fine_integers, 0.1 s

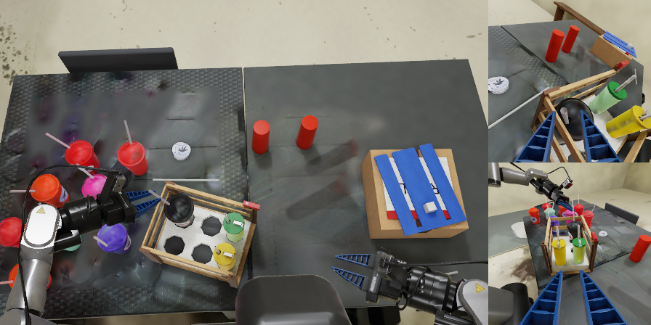R 218 -189 316, 37 87 -34, 92 -39 -1, 23. L 429 271 212, 40 -83 -40, -74 -55 38, 31. Camera 67 30 1308, 38 -1 -92, -3 -100 -1
21810,-18852,31649,-17998,-11840,-12561,2298,42921,27080,21167,20072,-7191,9973,3065

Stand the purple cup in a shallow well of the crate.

21810,-18853,31648,-18007,-11816,-12569,2391,42057,28646,23147,20301,-6724,10026,3218
